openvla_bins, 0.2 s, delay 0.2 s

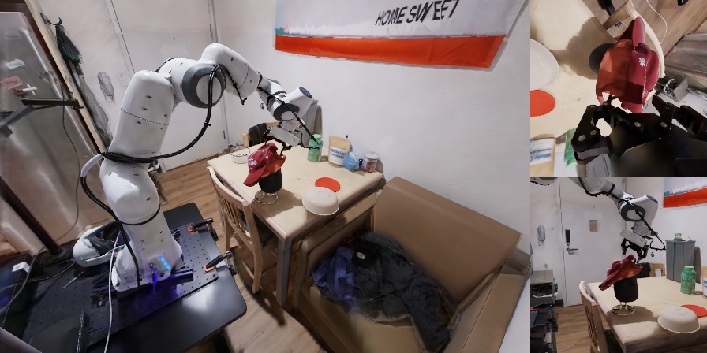R 41 -143 1112, -35 58 74, -90 -43 -10, 88. Camera 819, 0 -82 -57

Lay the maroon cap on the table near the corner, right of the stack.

128 128 128 128 128 128 255
